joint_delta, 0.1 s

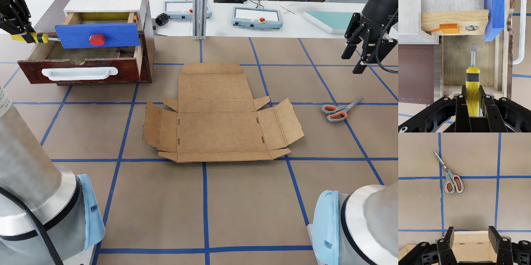R joints 73 -100 113 -104 -90 72, 437 -370 242, 0 0 -100, -100 -2 0, 60. L joints -61 -100 -95 -72 79 115, 584 489 227, 11 -14 -98, -99 -6 -11, 22. Camera -78 32 577, 65 -3 -76, -2 -100 2

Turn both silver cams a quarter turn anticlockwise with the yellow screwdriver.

R500500500500500500501 L565566397616366569478
